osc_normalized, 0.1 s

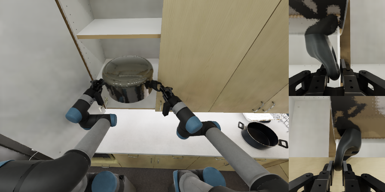R 437 -54 660, 92 40 -1, 1 0 100, 13. L 528 347 660, 96 -29 0, 0 1 -100, 15. Camera -83 62 1161, 68 0 -73, -3 -100 -2

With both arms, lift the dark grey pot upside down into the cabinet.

[0.000, 0.000, 0.000, 0.000, 0.000, 0.000, 0.99, 0.000, 0.000, 0.000, 0.000, 0.002, 0.004, -0.05]
